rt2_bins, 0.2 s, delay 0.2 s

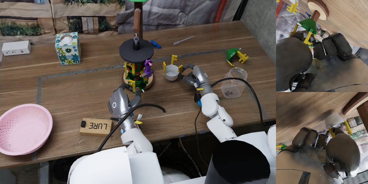R 613 -179 78, 61 54 -58, -66 75 0, 8, tips -69 -146 229, -69 -163 230, -35 -137 137, -14 -139 133, 0 -145 126. L 456 69 190, 68 -53 -51, 62 78 2, 8, tips -73 151 211, -74 167 212, -43 145 119, -22 148 118, -5 154 112. Camera -173 166 968, 61 -11 -78, -17 -99 0

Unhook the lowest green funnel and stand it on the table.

0 128 128 124 128 128 128 255 128 128 128 128 128 128 128 128 128 128 128 128 128 128 128 128 128 128 128 128 128 255 128 128 128 128 128 128 128 128 128 128 128 128 128 128 128
